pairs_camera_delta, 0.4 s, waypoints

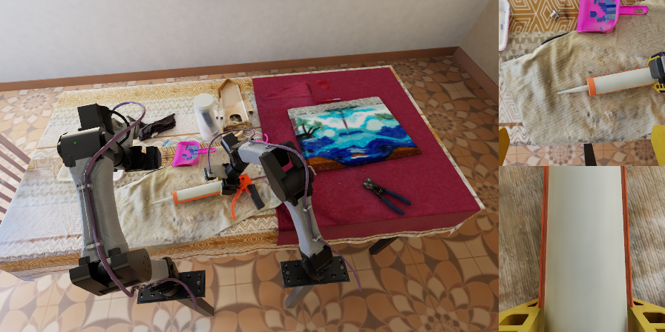R -110 82 1019, -51 62 60, -25 -77 58, 44. L -315 -11 737, 1 11 99, 100 -9 0, 93. Camera 912, -3 -57 -82

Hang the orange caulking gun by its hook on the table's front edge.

R: position x=-2 y=-21 z=-30 rotation rx=+1.1 ry=-0.6 rz=+0.2 grip=-44
